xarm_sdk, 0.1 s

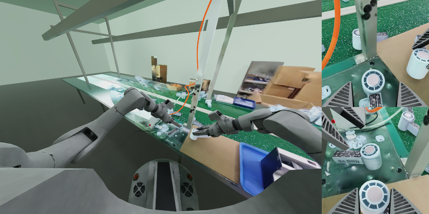R 223 -229 94, 52 47 -71, 68 -73 1, 51. L 289 -95 115, 30 -64 -70, -90 -43 0, 75. Base. Camera -238 24 557, 87 0 -50, 0 -100 1
right.set_servo_cartesian([222.9, -229.5, 94.0, 179.4, -44.7, 43.3])
right.set_gripper_position(360)
left.set_servo_cartesian([288.8, -95.1, 115.1, 180.0, -45.2, -64.7])
left.set_gripper_position(528)
base.move(0.0, 0.0, 0.0)

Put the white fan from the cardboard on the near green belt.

right.set_servo_cartesian([224.8, -237.0, 94.7, 179.8, -44.7, 42.3])
right.set_gripper_position(71)
left.set_servo_cartesian([288.8, -95.1, 115.1, 179.8, -45.2, -64.6])
left.set_gripper_position(527)
